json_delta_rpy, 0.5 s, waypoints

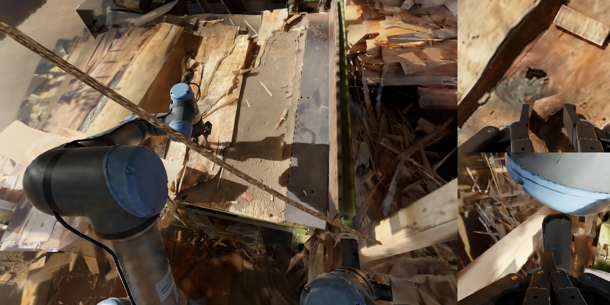R 225 -329 246, 21 -40 -89, -1 91 -41, 0. L 660 226 33, 1 0 -100, 77 -63 0, 36. Camera 161 -121 861, 48 22 -85, 23 -97 -12

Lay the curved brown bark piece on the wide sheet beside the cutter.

{"right": {"position": {"x": -0.1, "y": -0.3, "z": -0.3}, "rotation": {"roll": 0.0, "pitch": 0.0, "yaw": 0.1}}, "left": {"position": {"x": -0.9, "y": -0.2, "z": -6.5}, "rotation": {"roll": 0.0, "pitch": 0.1, "yaw": 0.0}, "grip": 0.59}}
